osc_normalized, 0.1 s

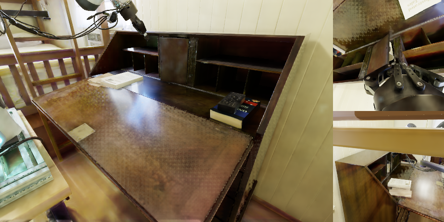R 658 18 228, 52 -26 -82, 43 90 -2, 0. Camera 68 -662 287, 64 60 -47, 68 -73 -1

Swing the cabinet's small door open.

[0.016, -0.003, -0.007, 0.001, -0.006, -0.007, 1.00]
